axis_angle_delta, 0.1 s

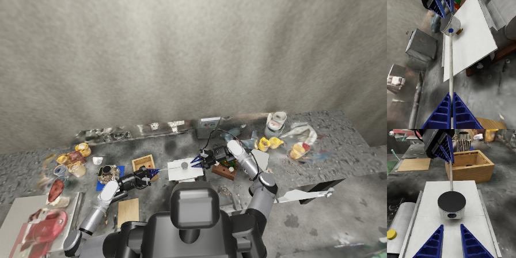R 434 -23 123, -11 92 -36, 99 12 0, 24. L 408 186 113, 47 -83 -30, -64 -8 -77, 5. Camera -106 -21 1155, 62 -2 -78, -5 -100 -1

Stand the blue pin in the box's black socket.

right position: 0.0 0.0 0.0; rotation: -0.88 -0.46 0.05 0.1; gripper: 2.5
left position: 0.1 -0.5 0.1; rotation: 0.25 -0.48 -0.84 0.2; gripper: 0.0
